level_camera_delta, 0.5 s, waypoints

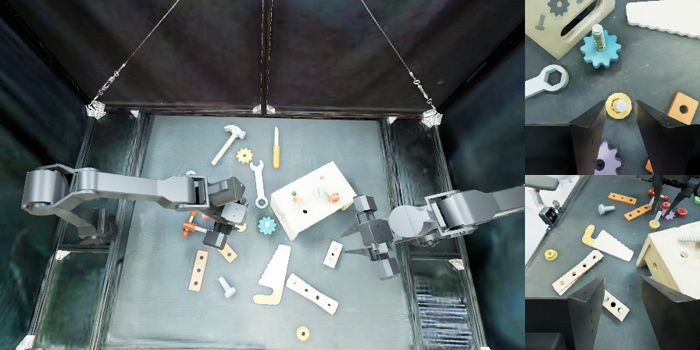R 213 704 104, -69 70 -15, -20 0 98, 33. L -61 835 181, 47 87 -14, -30 1 -95, 29. Camera 889, 1 93 37, 100 -1 0

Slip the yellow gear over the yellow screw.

R500500500500500500501 L496459561507498513521
